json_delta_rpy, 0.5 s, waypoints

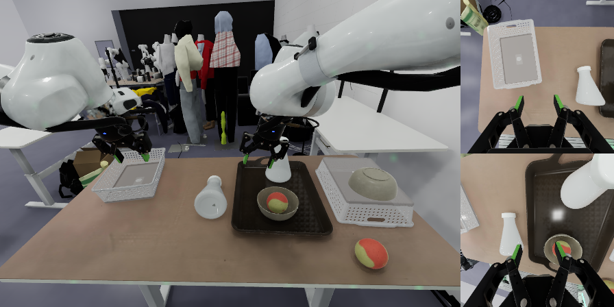R 543 -97 149, 12 25 -96, 1 -97 -25, 78. L 504 284 200, 36 1 -93, 4 -100 0, 74. Camera -15 -42 496, 88 5 -48, 3 -100 -5

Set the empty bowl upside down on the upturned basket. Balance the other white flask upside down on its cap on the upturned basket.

{"right": {"position": {"x": 4.3, "y": 156.0, "z": -45.4}, "rotation": {"roll": -14.8, "pitch": -13.7, "yaw": 1.2}, "grip": 0.88}, "left": {"position": {"x": 0.0, "y": 0.3, "z": 0.0}, "rotation": {"roll": 0.1, "pitch": -0.1, "yaw": 0.1}, "grip": 0.83}}
